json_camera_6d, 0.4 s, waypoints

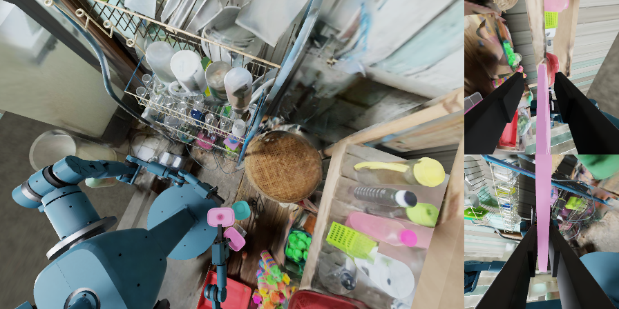R -64 389 851, -6 -94 32, 26 30 92, 11. L -61 265 887, 81 51 -29, -25 -14 -96, 36. Camera 1256, 0 -15 -99
{"right": {"position": [-0.064, 0.389, 0.851], "rotation": [0.963, -0.137, -0.230, 0.262, 0.298, 0.918], "gripper": 0.011}, "left": {"position": [-0.061, 0.265, 0.887], "rotation": [0.529, -0.848, -0.015, -0.253, -0.141, -0.957], "gripper": 0.036}}

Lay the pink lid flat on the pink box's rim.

{"right": {"position": [-0.066, 0.393, 0.875], "rotation": [0.981, -0.093, -0.173, 0.191, 0.253, 0.948], "gripper": 0.000}, "left": {"position": [-0.064, 0.263, 0.888], "rotation": [0.525, -0.851, -0.024, -0.256, -0.131, -0.958], "gripper": 0.036}}
